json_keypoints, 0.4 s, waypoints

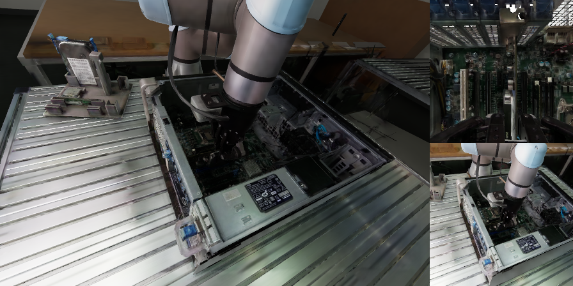R 457 -69 86, -1 -8 -100, -100 1 0, 15. Camera 662 -234 415, -55 39 -74, 42 89 15
{"arm": {"points": [458.0, -59.5, 206.1, 475.0, -68.9, 86.3, 439.5, -68.5, 86.5]}}

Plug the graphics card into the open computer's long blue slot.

{"arm": {"points": [456.1, -62.4, 202.7, 466.4, -69.5, 83.0, 446.3, -69.2, 82.9]}}
